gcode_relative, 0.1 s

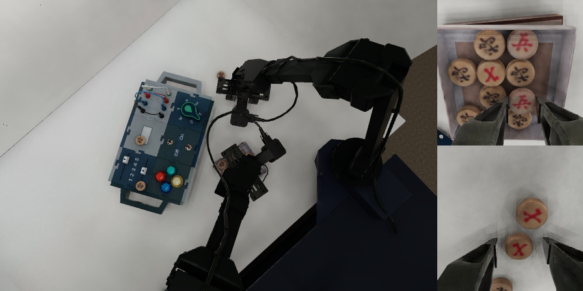R 338 -233 18, 0 -1 -100, 77 64 0, 40. L 167 -68 49, 0 2 -100, -99 12 1, 24. Camera 163 16 904, 13 -11 -99, -66 -75 0

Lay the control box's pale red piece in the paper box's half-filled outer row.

T1 G91 G1 X0.1 Y-0.5 Z0.0 A0.2 B0.3 C0.1 S21.6
T2 G91 G1 X0.0 Y0.0 Z0.0 A0.0 B0.0 C0.0 S38.8
